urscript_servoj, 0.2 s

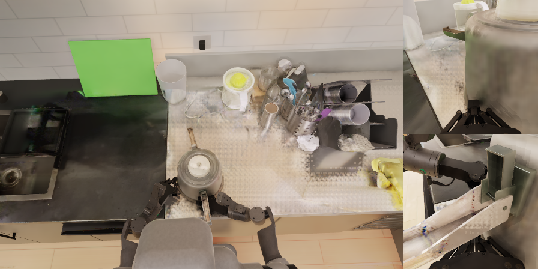R joints -18 20 -9 -100 4 -4 57, 309 -24 44, 31 92 -23, 95 -32 -1, 0. L joints 24 10 11 -109 -1 5 -19, 415 69 59, 83 -53 -20, -54 -84 -1, 0. Camera 4 -46 1222, 47 0 -88, -3 -100 -1
servoj([-0.3086, 0.3427, -0.1582, -1.7434, 0.0683, -0.0614, 1.0018]) # right
rq_move(255) # right
servoj([0.4152, 0.1799, 0.1867, -1.9061, -0.0198, 0.0818, -0.3365]) # left
rq_move(255) # left

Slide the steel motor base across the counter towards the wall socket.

servoj([-0.2593, 0.3402, -0.1198, -1.7221, 0.0792, -0.0584, 0.9827]) # right
servoj([0.3871, 0.1571, 0.2413, -1.8918, -0.0198, 0.0801, -0.3586]) # left
